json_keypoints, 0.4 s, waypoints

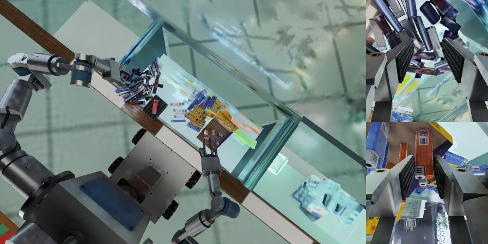R 468 -145 76, 53 44 -73, -63 77 1, 24. L 467 371 149, 20 0 -98, 73 67 15, 38. Camera 364 -69 1125, 10 8 -99, 62 -79 0
{"right": {"points": [404.6, -197.9, 163.0, 482.1, -162.1, 75.7, 454.2, -128.0, 76.1]}, "left": {"points": [442.0, 371.4, 266.4, 487.8, 390.9, 153.3, 445.3, 351.9, 144.5]}}

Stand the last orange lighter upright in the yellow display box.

{"right": {"points": [404.0, -198.8, 162.8, 486.4, -170.0, 75.2, 448.9, -123.4, 75.7]}, "left": {"points": [442.9, 372.2, 267.1, 489.0, 391.0, 153.9, 445.1, 351.0, 145.3]}}
